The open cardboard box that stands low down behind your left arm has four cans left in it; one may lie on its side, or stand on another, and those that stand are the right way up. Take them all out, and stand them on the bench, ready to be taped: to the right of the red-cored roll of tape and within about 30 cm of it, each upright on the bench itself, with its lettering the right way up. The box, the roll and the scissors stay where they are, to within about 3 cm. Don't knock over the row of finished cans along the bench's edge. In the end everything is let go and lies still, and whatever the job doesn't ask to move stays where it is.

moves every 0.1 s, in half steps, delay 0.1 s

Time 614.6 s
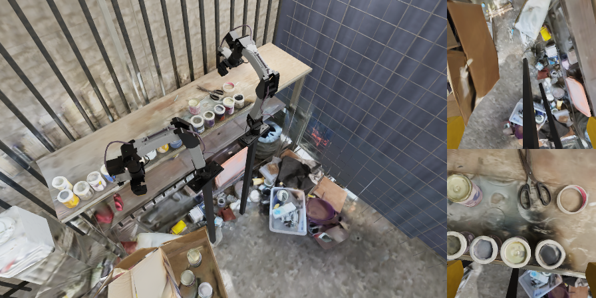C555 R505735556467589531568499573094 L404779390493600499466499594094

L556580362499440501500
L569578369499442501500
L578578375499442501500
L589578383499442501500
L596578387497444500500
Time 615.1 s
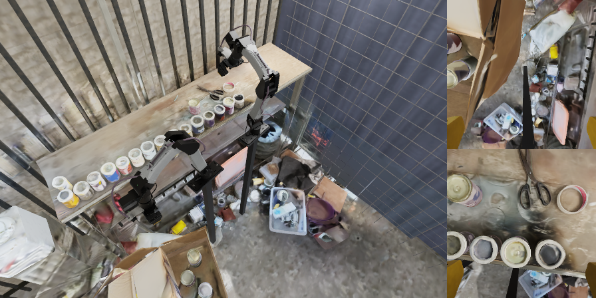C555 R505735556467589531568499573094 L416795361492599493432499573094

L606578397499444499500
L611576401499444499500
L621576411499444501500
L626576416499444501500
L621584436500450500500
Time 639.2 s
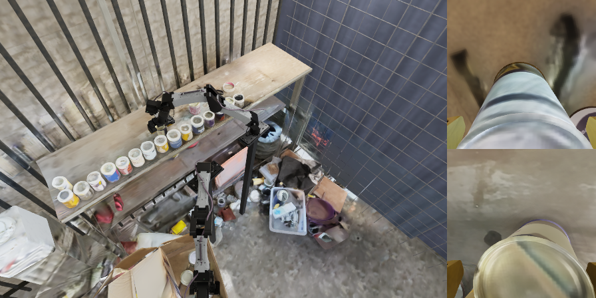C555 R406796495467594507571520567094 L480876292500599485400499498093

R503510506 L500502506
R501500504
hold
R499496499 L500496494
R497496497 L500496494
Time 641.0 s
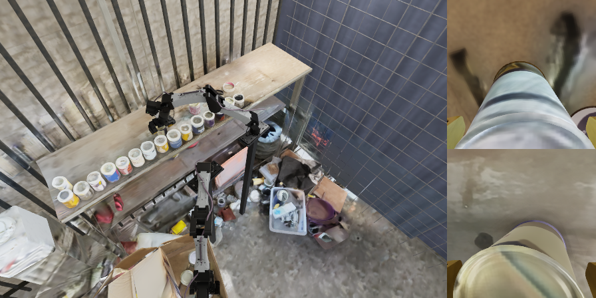C555 R407798496469595507572518567094 L480877292500599485400499498093

R500500500499500501460 L500502503501500499460
R500500500499500501460 L500502503501500499460
R501500499500500500460 L500502503501500499460
R504500499500500500460 L500502503500500500460
R504496499500500500460 L498464484494500500460
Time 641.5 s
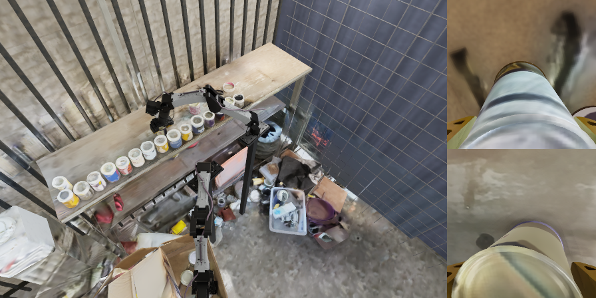C555 R406798496469595507572519567070 L480877292500599485400500498072

R506490500500500500460 L497426466489500500460
R511476503 L494398469489500500490
R516460504 L491370472487500499490
R523436508 L488338475487500499490
R527412512 L486324483490500499490
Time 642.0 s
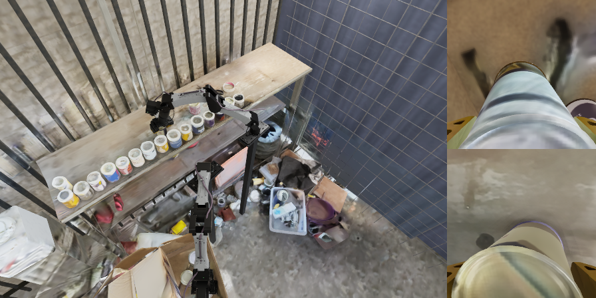C555 R407798496470595507572518567070 L480867291500599484400500498072

R527388527500500506490 L486314486492498500490
R522364538500498514490 L484308487489498500490
R526352553502494518490 L483312489492498500490
R532354565502492518490 L484318493492498500490
R546372579503488514490 L481328487492500500490
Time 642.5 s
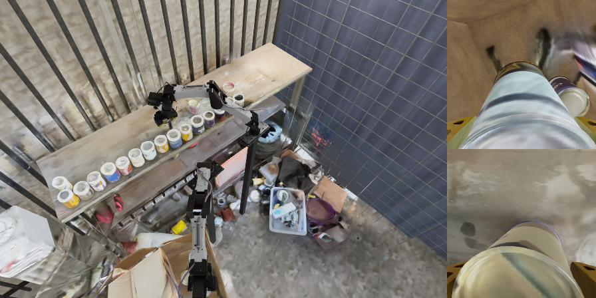C555 R414789503476597507573513567069 L479837291500599484400500499072

R560396587504484507490 L480326480489500500490
R572418595504484501490 L457336484489504500490
R575428598504486501490 L436346491486510500490
R575436598503492503490 L401368510486518500490
R573438597503496503490 L377384528487524502490
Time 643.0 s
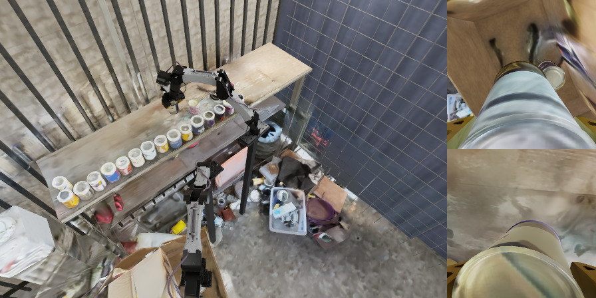C555 R426773526474596507570514570069 L473810293499599487400500503072

R572446598503504503490 L359398550487530502490
R569452598503512506490 L352416574493532502490
R572460601503520506490 L355428588496534501490
R572462601503526506490 L360434595496534501490
R572462601502530507490 L370434608496534501490
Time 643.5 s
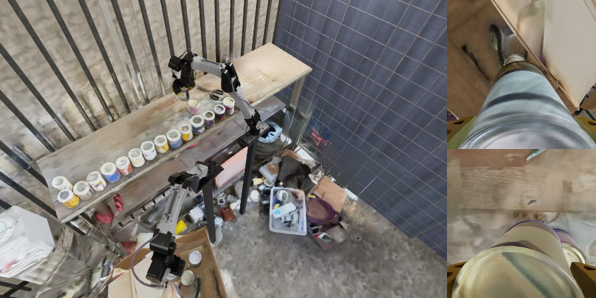C555 R439770550477597510578512562069 L443795304495599485404500527072

R573464600503532508490 L377432615496536501490
R580464595504534507490 L386430623496536501490
R585462591504534507490 L394432629497538503490
R589460587506536508490 L404434638497538503490
R593462585506538508490 L413434644497540503490
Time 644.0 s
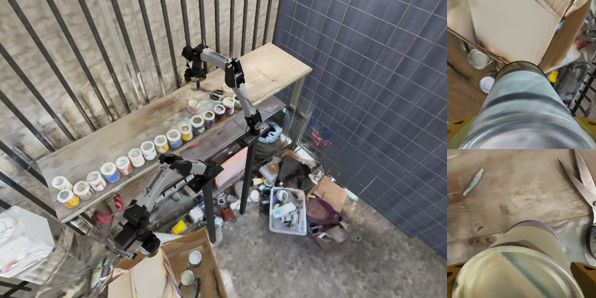C555 R456770574480597515590512542069 L417785328492599487415500553072

R597462581504538507490 L425434651497540503490
R600462578506538506490 L434434656497542503490
R606464572506538506490 L450436660499544501490
R610464565506538506490 L458438663499544501490
R614464558507540504490 L472438663499546501490
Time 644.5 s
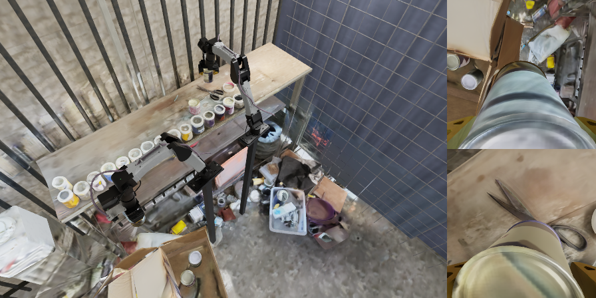C555 R477770593484597519598512517069 L401774359488599491436500577072

R615464557509540506490 L484438666497546503490
R614466555510538504490 L499438664497548503490
R614470555510538504490 L509438665499548504490
R610476559510536504490 L512444663499550504490
R607484562510536501490 L510450661500552503490
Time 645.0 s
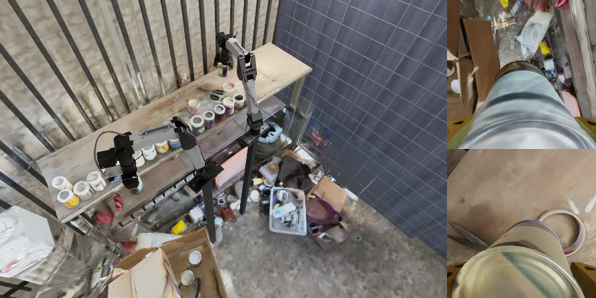C555 R501770607489597524599513491069 L396761394486599495466500594072

R600494569510534501490 L498460660499554504490
R594504581510532501490 L484462657500554508490
R593518588510530501490 L471464659500554514490
R594530589508530500490 L468472662502554513490
R593532582508528500490 L474486664502552507490
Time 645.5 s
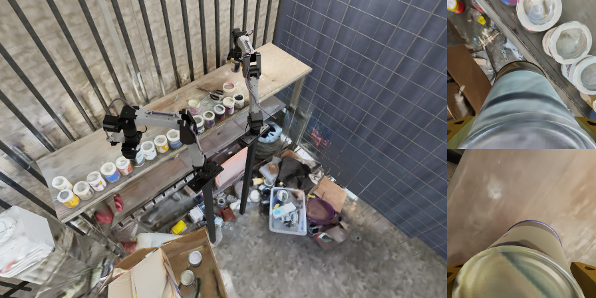C555 R523772623493595530594516471069 L393754429481598502507500600072

R591530578508526500490 L482494667502552507490
R587534568507524498490 L498494668502550507490
R586538564506522497490 L509488668503548508490
R573546551503520497490 L523488668504548507490
R564550543500518497490 L535490665504546507490
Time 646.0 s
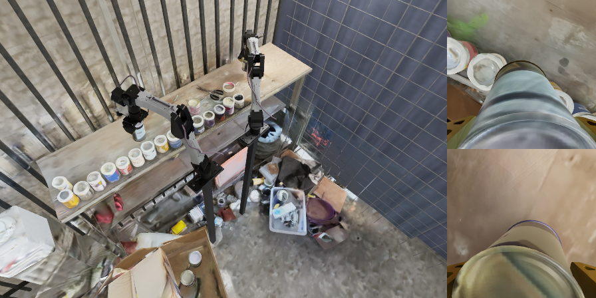C555 R542782637498595532588517456069 L391752465479597511544500590072

R548550533499514499490 L549496656503544506490
R539548526499512499490 L554502651503542503490
R527542518499510499490 L552526629500536500490
R517534517500508497490 L545548614499532499490
R509522514501506499490 L531582592496524496490
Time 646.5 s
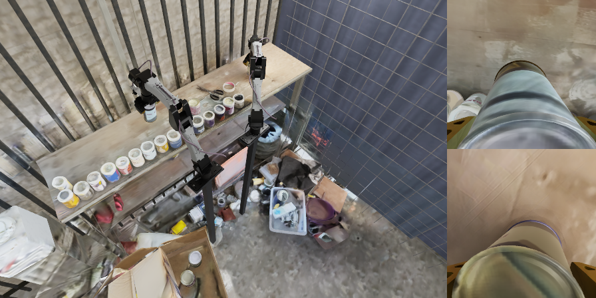C555 R551795641500596528585515450069 L400753497481596519570500572072

R506514511 L522608575491518492490
R504506510 L518630554486512489490
R504510501500504497490 L515640545484510487490
R504512496496504499490 L515626531486508489490
R504512496497504497490 L513610521489506492490
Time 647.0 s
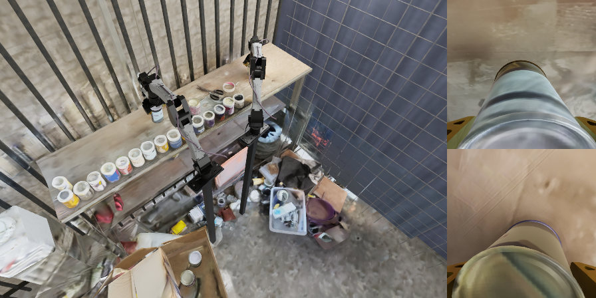C555 R551797643500595530585516450069 L403775512487598516577500564072

R506510497 L511582511493504493490
R504510496 L511562506496502496490
R504510496 L511542503
R504510496 L513532501
R504510496 L513524501
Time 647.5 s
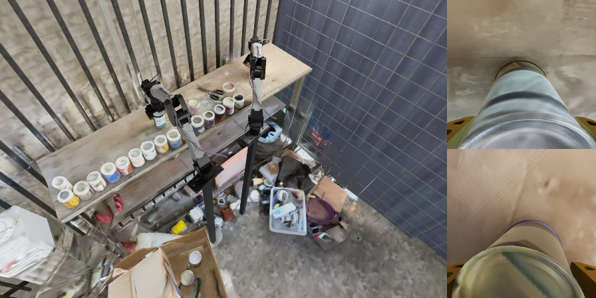C555 R551797643500595530585516449069 L403788514490599513578500563072

R504510496 L513520501
R504510496 L513516501
R504510496 L511516503
R504510496 L511516503
R504510496 L510512501
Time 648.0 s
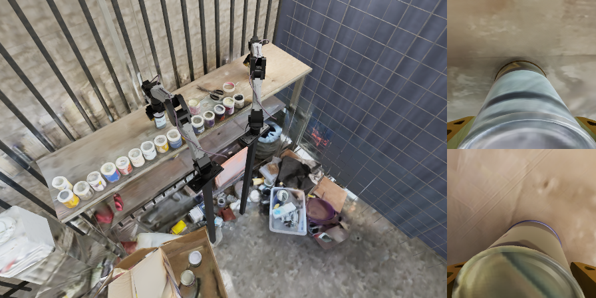C555 R552797643500595530584516449069 L403789514490599513578500563072

R504510496 L506508500
R504510496 L501504499
R504510496
R504510496
R504510496
R504508496497502497526 L500498500500500500523
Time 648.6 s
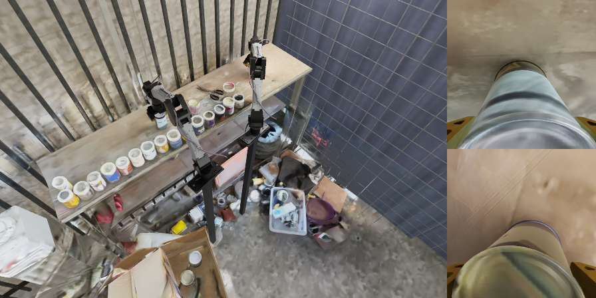C555 R552797643501595530584516449069 L404790514491599512578500562072

R504508496497502497526 L500498500500500500523
R503506497497502497521 L500496500500500500519
R500498500 L500494500
R499492499 L501486499
R497486497 L504480496
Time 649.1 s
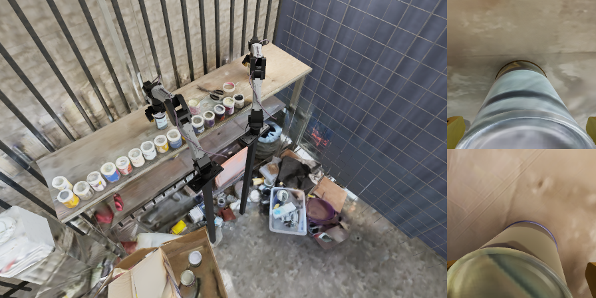C555 R552798643502596529584514448094 L404790514491599512578500562093

R496470496 L510458487
R497456492504500501500 L514436483
R493436487507498501500 L517402477504500504500
R490414482510494501500 L515368479510500507500
R477386475516486498500 L510352470514498511500
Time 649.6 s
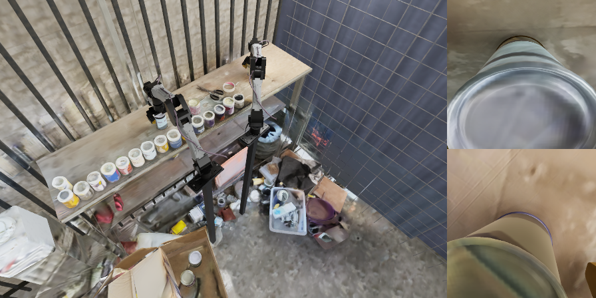C555 R552800640503597524584511447094 L408787509496600505578500562093

R466366466520478497500 L505356460514494511500
R451366458521464493500 L496382432509488508500
R434378453521452490500 L483404408506480506500
R417398442518440487500 L467432373503468503500
R410410435518432484500 L466452349499462499500
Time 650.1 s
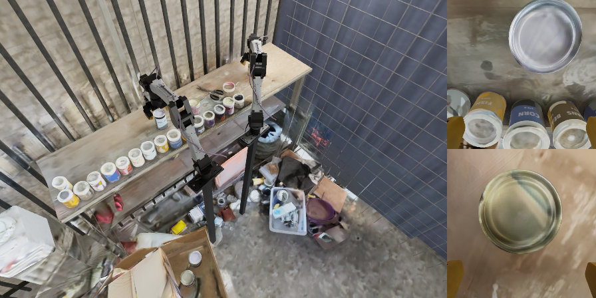C555 R547785631502595530591511460094 L409768497494600507574500568093

R407418432518428484500 L470476333496458496500
R406420430518426484500 L471490332496456496500
R400424436518428487500 L474504335497454497500
R395430442517430488500 L471512338497454500500
R383438448515436493500 L474524340500454503500
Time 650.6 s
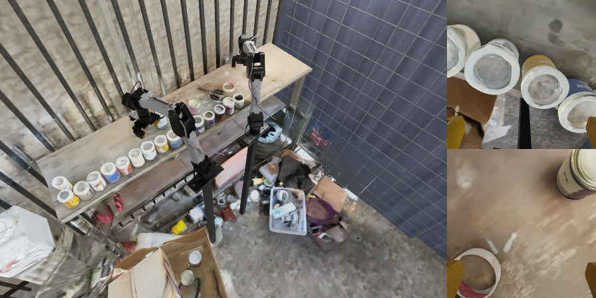C555 R530777617497594534600503502094 L402768463497600502547500588093

R375446451514440497500 L477532340500454503500
R368452455513446501500 L491536340500452503500
R364454454510452504500 L498536342500452503500
R362456449509454506500 L511534343499452504500
R362454447509456508500 L516534343500452506500
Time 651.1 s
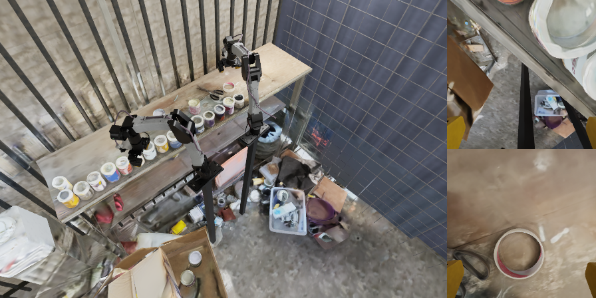C555 R506775608489594534593498536094 L397779429498600500509500600093

R365454444509456508500 L522532343497452509500
R365452441507456510500 L524528341497452511500
R365456432506456508500 L524524341496454516500
R366462425503456508500 L522520340495454520500
R370474418502456507500 L531518343492456520500
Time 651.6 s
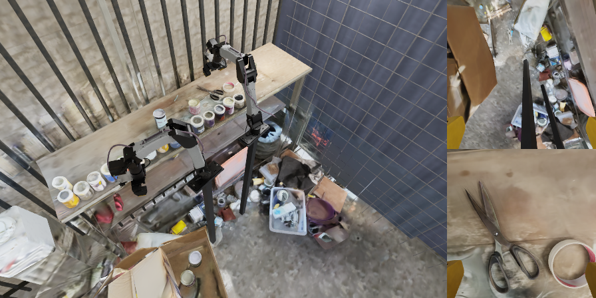C555 R481772596480592532581497559094 L400789394492600497470500595093

R376478415499458507500 L539520345493456518500
R381480407499458507500 L553526351493458516500
R386478402499458507500 L563532355495458514500
R390476395499456507500 L578536363494460511500
R393476392499456507500 L585534367493460513500
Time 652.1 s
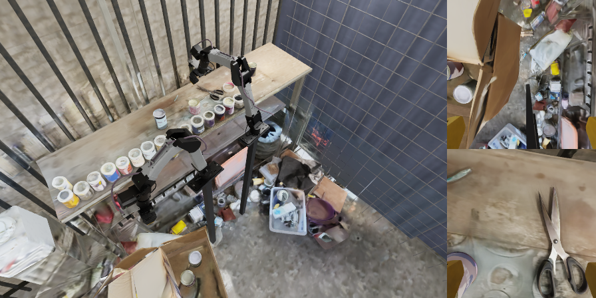C555 R458771579472592526563497578094 L409794359481597484438501578093

R400476385499456507500 L596534376492462511500
R404476381496458507500 L605534381490462510500
R411478377496458507500 L616534393492464509500
R414478374496458507500 L622534398492464509500
R421480369497458506500 L629534408490466507500
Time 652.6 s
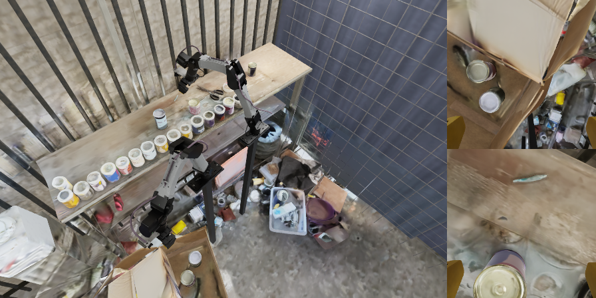C555 R442771560467592519544497590094 L428800333479593469418501557093

R425478368497460506500 L629534416490466507500
R429482372496464507500 L617540435492472506500
R432484378494468506500 L600546446494476506500
R434490388494474506500 L569558467497486503500
R432492392494478506500 L545566477500492503500
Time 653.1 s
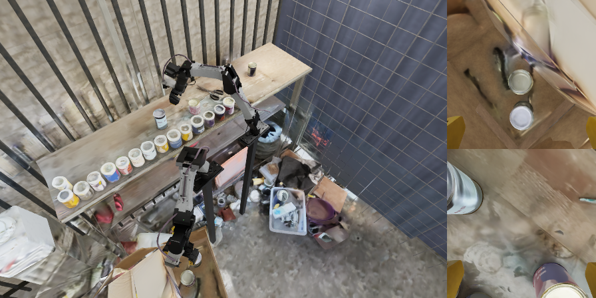C555 R427771534463592510520497598094 L456808313486588454405501531093

R437494407496486504500 L520574488
R440496419496492504500 L507580493
R450494437496496504500 L500582497
R458492448 L499582499
R470488462 L497582497
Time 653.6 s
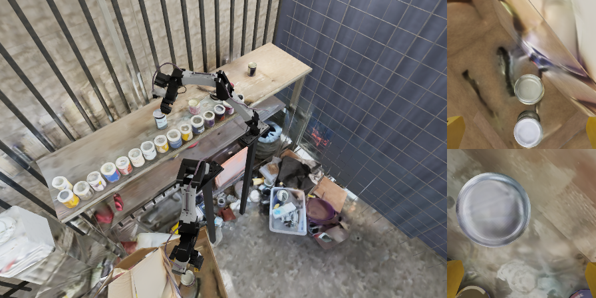C555 R416774519462593506512499599094 L459824309486587453404500528093

R478484471497500506500 L494582497
R487484476 L494580497
R491482480 L494576492
R491482480 L493572485
R491482480 L490570476
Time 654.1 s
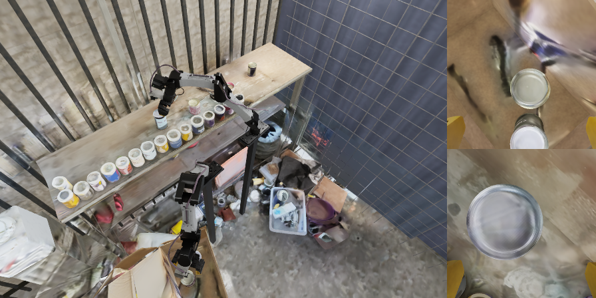C555 R413775517462592506513499599094 L459842310487588455404500528093

R494484480 L488564472
R494484480 L487564473
R494486483 L490554476
R496490490 L491546477
R499498496 L493528479
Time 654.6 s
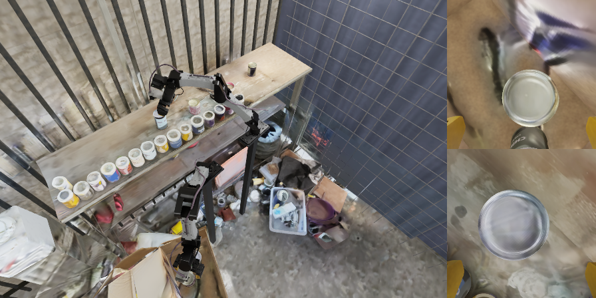C555 R412773515460592506512499599094 L458858309486589456404500529093

L493516479
L493504479
L494498480
L496496482
L497494483
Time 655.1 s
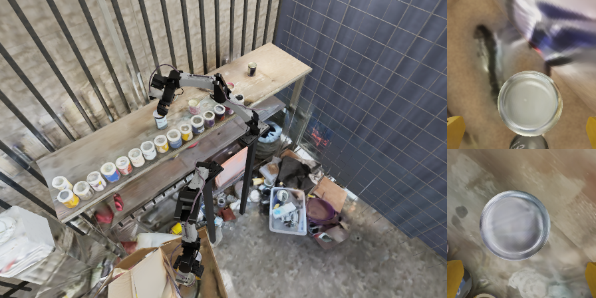C555 R412773515461592505512499599094 L457861308486589456404499529093

L497494483
L496496484
L496496487
L498500493
hold
hold
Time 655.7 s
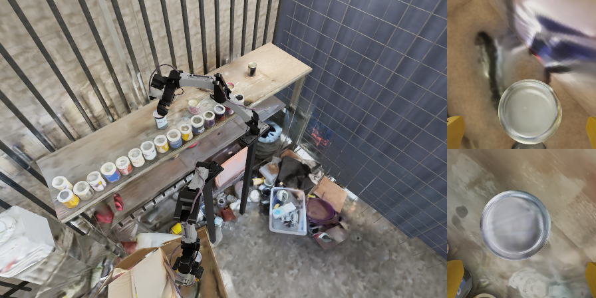C555 R412773515461592505512500599094 L456861306486588454404499529093

hold
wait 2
R494506497 L497508494
R490514496 L494518489
R480534492500498500500 L490542493
R472550489 L487558499
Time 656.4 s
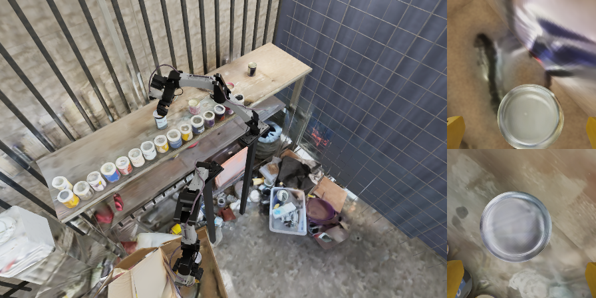C555 R411774515461592505512500599094 L456863304486588454404499529093

R466562489 L490572507
R469570492 L496574507
R474566495 L500564506
R480562497 L501554504
R487546496 L501534504
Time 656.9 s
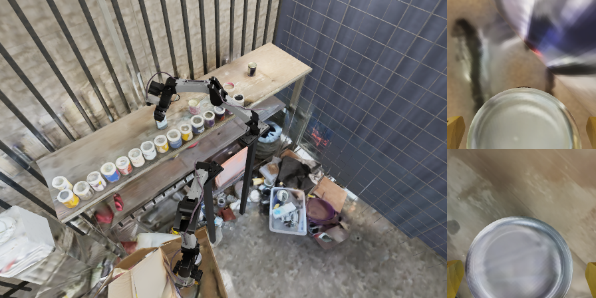C555 R405785514460591505512500599094 L454877305485588455404499529093

R493532496 L503522506
R496520496 L501508504
R499516496
R500516494
R500514494
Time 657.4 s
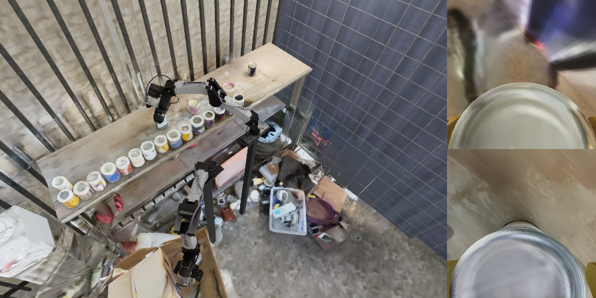C555 R404788514460591505512500599094 L454881306485588455404499529093

R501516496
R501516496
R501516496
R503512497
R501506499
hold
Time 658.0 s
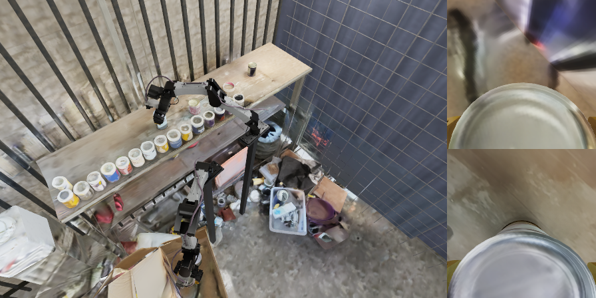C555 R403790514460592505511500599094 L454881306485588454404499529093

hold
hold
hold
R500500500501500501460 L501502501500500500460
R500500500501500501460 L501502501500500500460
R503496500501500499460 L500502503500500500460
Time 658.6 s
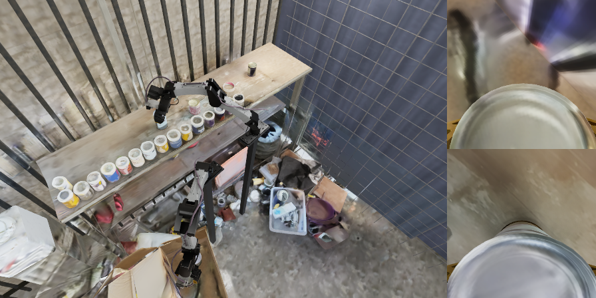C555 R403790514460592504511500599073 L454881306486588454404499529073

R503496500501500499460 L500502503500500500460
R504488501500498500460 L498466484496500501460
R504482501501498501460 L497432466490500502460
R510464501 L502402469490500502490
R516446504501500504490 L505374466487500502490
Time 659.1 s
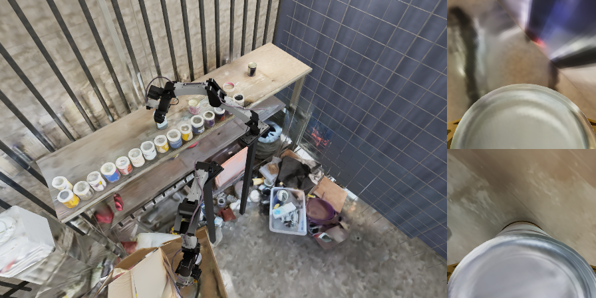C555 R403791514460592504511500599071 L455880307486588455404499529072

R521416507502500507490 L511340463487500502490
R526388511502500510490 L514324472487500502490
R531362525502502516490 L520310477487502502490
R529338539503504523490 L522302480487502502490
R539328560505510524490 L522304486492502500490
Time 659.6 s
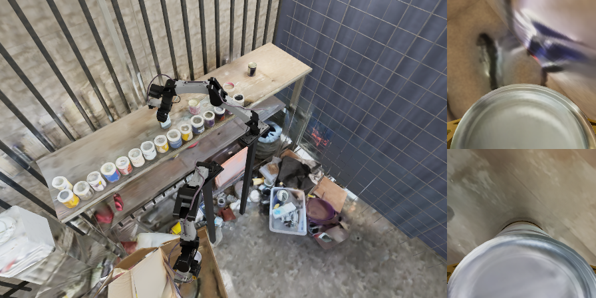C555 R410786513466594504511500599071 L456854307486588454404500527072

R549334581505516524490 L520308491493504502490
R566354601503522520490 L514318497493506502490
R582374608503524514490 L510324501493506502490
R598396612502528507490 L485342510494512503490
R600412612501530504490 L461352512492516503490
